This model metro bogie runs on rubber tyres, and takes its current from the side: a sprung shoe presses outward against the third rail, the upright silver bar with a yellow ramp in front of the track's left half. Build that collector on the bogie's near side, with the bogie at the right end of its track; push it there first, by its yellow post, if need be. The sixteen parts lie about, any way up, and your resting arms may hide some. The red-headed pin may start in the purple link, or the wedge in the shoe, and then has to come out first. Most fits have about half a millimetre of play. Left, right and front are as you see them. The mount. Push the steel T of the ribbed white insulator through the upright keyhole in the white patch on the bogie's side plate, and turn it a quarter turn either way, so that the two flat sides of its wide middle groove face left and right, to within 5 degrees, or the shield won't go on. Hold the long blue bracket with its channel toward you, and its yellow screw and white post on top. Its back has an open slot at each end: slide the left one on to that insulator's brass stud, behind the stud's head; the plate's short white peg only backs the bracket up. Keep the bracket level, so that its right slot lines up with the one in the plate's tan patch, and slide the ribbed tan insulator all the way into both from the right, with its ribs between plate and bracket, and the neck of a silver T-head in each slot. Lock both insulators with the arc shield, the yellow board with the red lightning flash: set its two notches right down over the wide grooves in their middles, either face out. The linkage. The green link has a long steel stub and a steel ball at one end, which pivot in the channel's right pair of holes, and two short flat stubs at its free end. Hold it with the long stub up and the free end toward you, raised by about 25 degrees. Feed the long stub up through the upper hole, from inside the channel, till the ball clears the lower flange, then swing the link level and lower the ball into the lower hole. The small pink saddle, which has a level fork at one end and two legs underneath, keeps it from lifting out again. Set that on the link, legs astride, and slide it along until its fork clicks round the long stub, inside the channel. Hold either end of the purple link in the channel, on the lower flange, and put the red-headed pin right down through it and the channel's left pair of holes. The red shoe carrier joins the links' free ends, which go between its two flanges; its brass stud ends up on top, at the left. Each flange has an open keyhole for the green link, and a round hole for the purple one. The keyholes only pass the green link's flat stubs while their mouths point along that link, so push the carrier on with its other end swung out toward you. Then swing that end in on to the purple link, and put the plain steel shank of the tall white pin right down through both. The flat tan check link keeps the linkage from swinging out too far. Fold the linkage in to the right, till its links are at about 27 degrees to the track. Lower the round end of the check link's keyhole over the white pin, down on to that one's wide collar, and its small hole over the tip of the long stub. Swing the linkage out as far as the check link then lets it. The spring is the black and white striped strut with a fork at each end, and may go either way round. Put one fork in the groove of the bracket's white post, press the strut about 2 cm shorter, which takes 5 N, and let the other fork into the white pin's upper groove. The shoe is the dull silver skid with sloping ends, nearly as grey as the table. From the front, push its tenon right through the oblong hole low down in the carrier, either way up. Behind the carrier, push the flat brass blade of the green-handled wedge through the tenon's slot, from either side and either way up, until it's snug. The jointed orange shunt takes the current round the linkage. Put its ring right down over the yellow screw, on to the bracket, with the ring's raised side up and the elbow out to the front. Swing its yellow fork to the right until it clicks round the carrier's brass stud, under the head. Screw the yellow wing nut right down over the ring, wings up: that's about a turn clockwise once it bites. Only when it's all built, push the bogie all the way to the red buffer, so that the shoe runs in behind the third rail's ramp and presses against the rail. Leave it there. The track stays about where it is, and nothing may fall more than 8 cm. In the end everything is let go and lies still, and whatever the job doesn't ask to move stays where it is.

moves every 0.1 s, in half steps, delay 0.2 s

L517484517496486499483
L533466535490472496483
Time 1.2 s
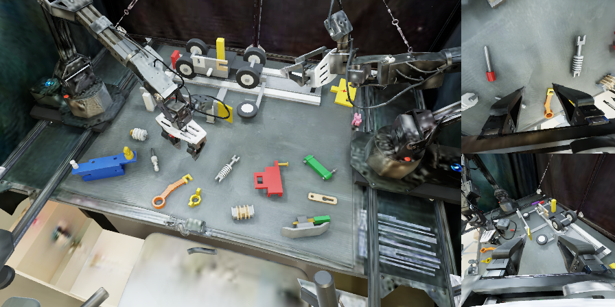C552 R533610401425534557563515576060 L466665371510599500578492438060

L554442565483448495490
L569422587479432493500
L570412603474424492500
L566410607473424491500
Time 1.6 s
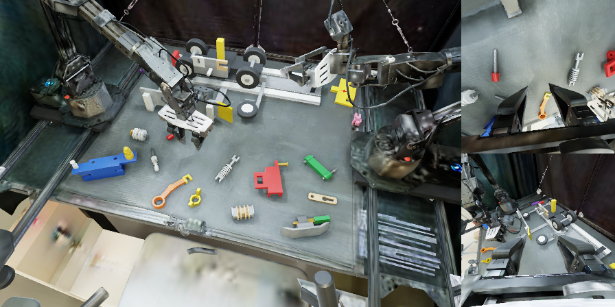C552 R533610401425534557563515576060 L471660380510599496592489461043

L558408610473424491500
L551406615473424491500
L543402618473426488500
L536402622474426486500
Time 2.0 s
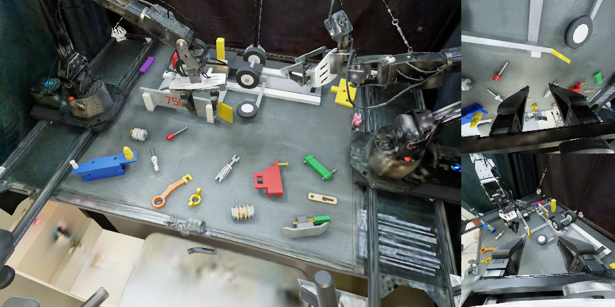C552 R533610401425534557564515576060 L480647399516598487598485510043

L526400624473428485500
L519398623473428485500
L507398623473430485500
L502398623473430482500
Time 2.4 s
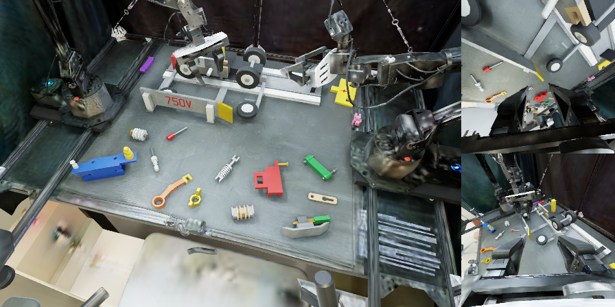C552 R533610401425534557564515576060 L483633421528594482583486555043

L490398620474432481500
L480396619474434481500
L480412614478442479500
L483432608480448481500
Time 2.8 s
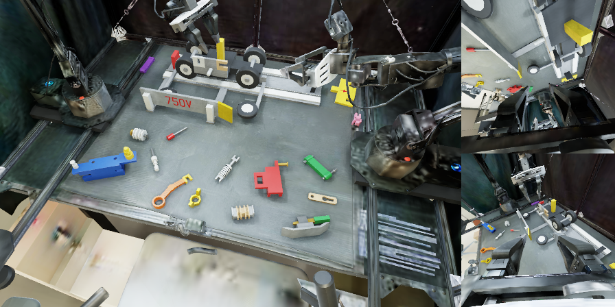C552 R533610401425534557564515576060 L480617444544588482547494588043

L491486596483460486500
L497532588486472492500
L503578581491484497500
L510604573494492497500
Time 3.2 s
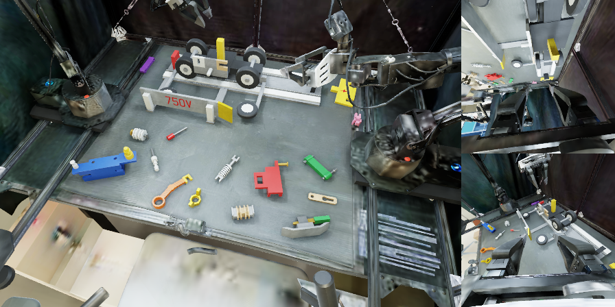C552 R533610401425534557564515576060 L478617460552584485526501596043

L507592559
L502574544
L503532525500496497500
L506500511501498496500
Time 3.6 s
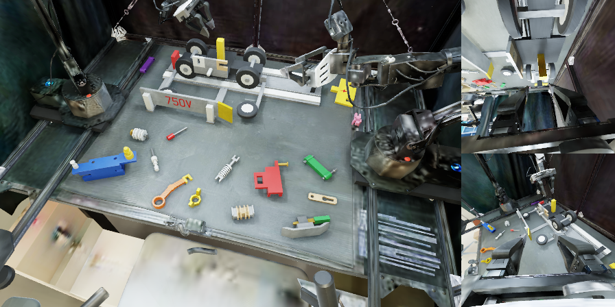C552 R533610401425534557564515576060 L479632469553583484525502597043

L506488506
L503490503
L503490503
L504490504
L503490506
L503490506
L503490503
L503490506
L503490506
L504490504
L503490506
L503492503
L503490506
L504490504
L517498502
L531506502503500494500
L538512500504502493500
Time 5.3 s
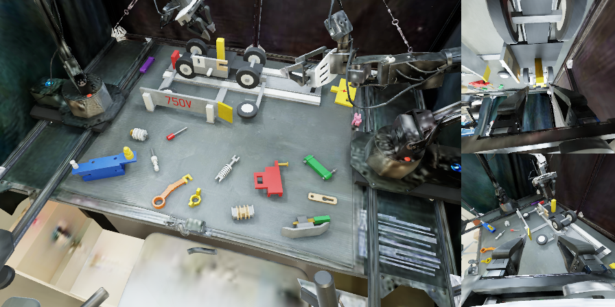C552 R533610401425534557564515576060 L480633470553583485524502597043

L540512496503502494500
L534508499503500494500
L530504501503500494500
L526502502
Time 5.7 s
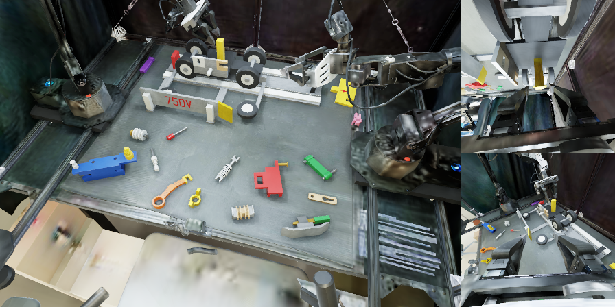C552 R533610401425534557564515576060 L484638469554583485524501597043

L523500502
L523500502
L518496504
L511494503
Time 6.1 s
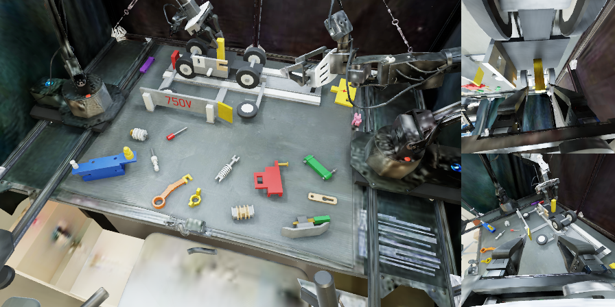C552 R533610401425534557564515576060 L487640469554583486524501597043

L504494504500500497500
L503494506
L503494506500500497473
L503492506500498497473
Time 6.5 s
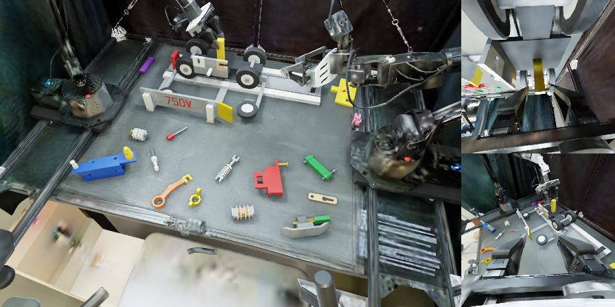C552 R533610401425534557564515576060 L487641468555582485525501597038

L504492504500500497485
L503494500500500497495
L504492501500500497495
L503494500500500497495
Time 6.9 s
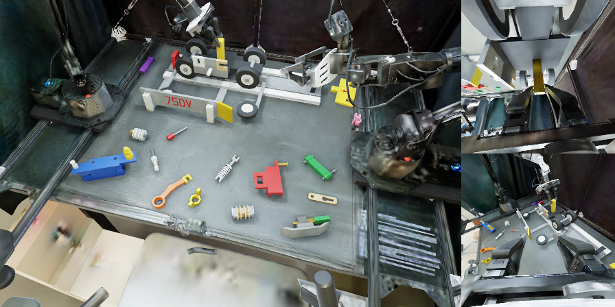C552 R533610401425534557564515576060 L487641469555582486524501597022

L503494500500500497505
L503494500
L504492501
L503494500
L503494500
L503494500
L503494500
L503494500
L501494501
L501494501
L503494500
L503494500
L503494500
L524488498
L542484493501500496500
L556484490
L563484489503500494500
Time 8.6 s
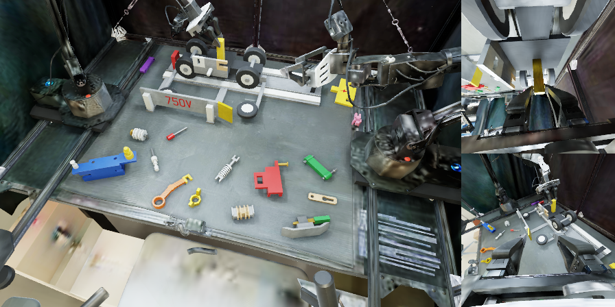C552 R533610401425534557564515576060 L488641469555582485524501597022

L566482488503500494500
L566482486503500494500
L566482486503500494500
L568482487503500494500
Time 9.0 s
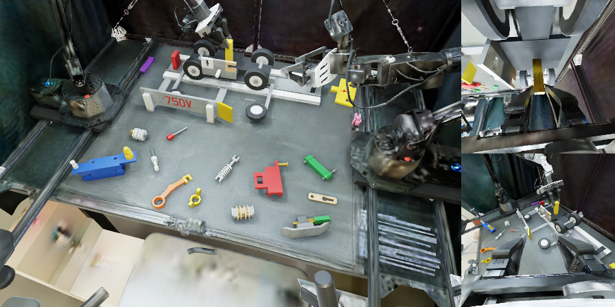C552 R533610401425534557564515576060 L497641467555582485524501597022

L568482484503500494500
L566482486503500494500
L566480486503500494500
L566480486503500494500
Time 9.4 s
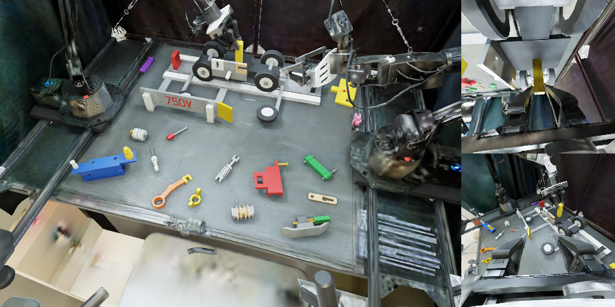C552 R533610401425534557564515576060 L505641464555582485524501597022

L565478487504500493500
L563478486503500494500
L565474484504500493500
L565474487504500493500
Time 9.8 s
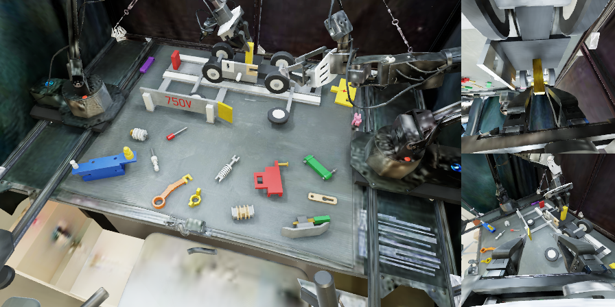C552 R533610401425534557564515576060 L514641462555582485524501597022

L563474486504500493500
L563474486503500494500
L559474484503502494500
L553474487503500491500
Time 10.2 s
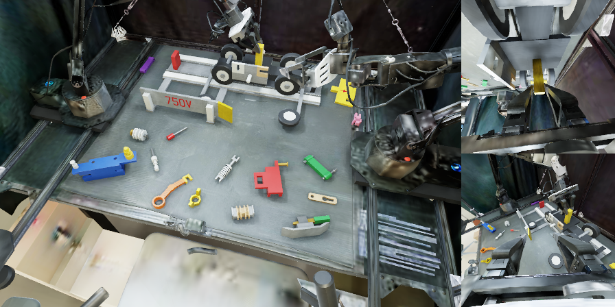C552 R533610401425534557564515576060 L522641460555582486524501597022

L546474489503500491500
L545472488503500491500
L541470489504500493500
L535472492504500493500
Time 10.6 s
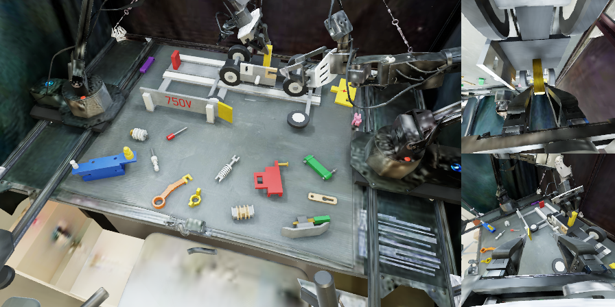C552 R533610401425534557564515576060 L528641459555582485524501597022

L532472492503500494500
L532472492503500491500
L525476494501500493500
L522480494501500493500
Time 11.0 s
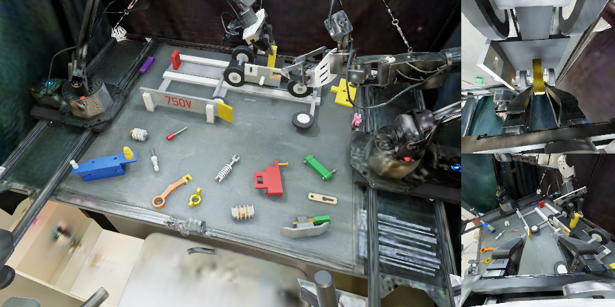C552 R533610401425534557564515576060 L531641458554583485525501597022

L521486495501498493500
L518492495501498493500
L517496494501498496500
L517496494
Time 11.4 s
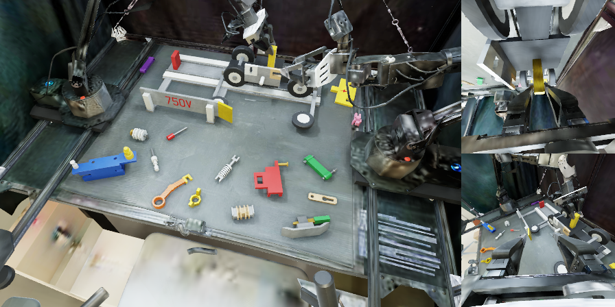C552 R533610401425534557564515576060 L531641458553583485525502597022

L517494494500498494500
L517494494500498494500
L517496497501498496500
L517496494
L518496495500498494500
L518494495501498493500
L517496497
L517496497
L517494497
L518494495
L517494497500498494500
L517496494
L518498495
L517496497
L517496497
L515496495
L517494497503498494500
L517494494503498494500
L518494495501498496500
L518496495
L508498497
L500498500500500500500
L501498499500500500520
L501498499500500500520
L503496500501500499513
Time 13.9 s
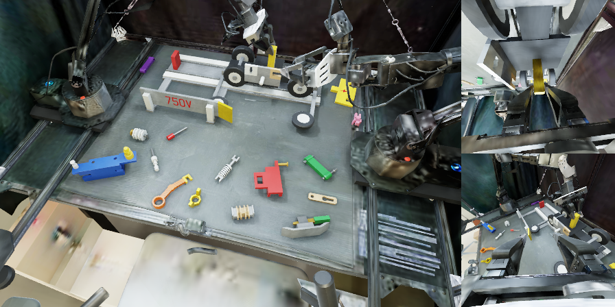C552 R533610401425534557564515576060 L531641458553583485525502597029

L503494500
L504492501
L503494500
L501496501
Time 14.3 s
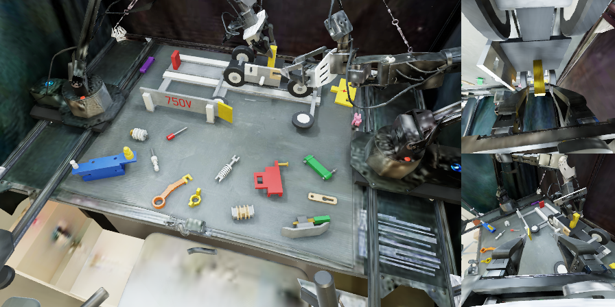C552 R533610401425534557564515576060 L531642458553583484525502597041

L494470506503498497500
L489446509503500494500
L478430512503500494500
L469418515504498493500
L468426519504498496500
L472434518504498496500
L482462513
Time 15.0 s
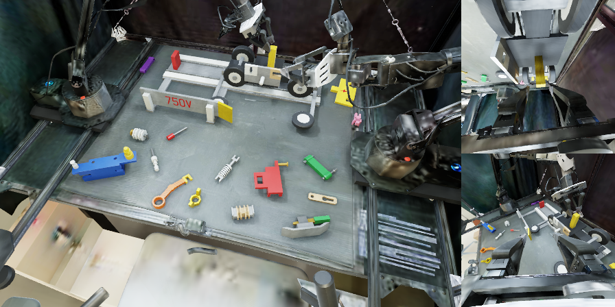C552 R533610401425534557564515576060 L527634458554583484525502597041

L488480510501498499500
L492490509
L494492506
L497490509
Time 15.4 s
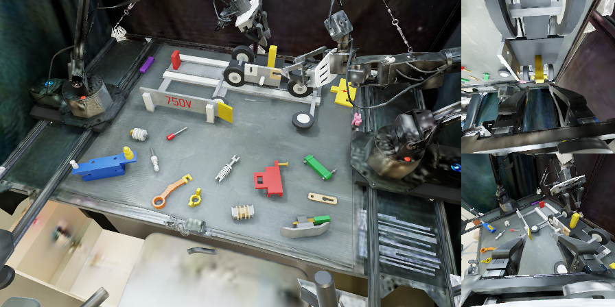C552 R533610401425534557564515576060 L525632458553583484526503597041

L497484509
L499482510
L497484509
L497482509
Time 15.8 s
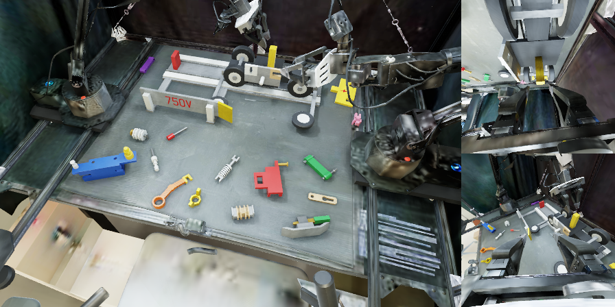C552 R534611402426535558565514575057 L525633458553583484526502596043

L497482511
L497484511
L499484510
L497482511
L497482509
L497484511
L497482509
L499480510
L497480511
R524506504491516492485 L494464483510512496508
R548510504483530483485 L489448454517526494508
R579530484472536465491 L471450412527548495500
R600548468465536450500 L457456374532566498500
R591548460468526453500 L446470363535574501500
R575536459474518461500 L436478370535574501500
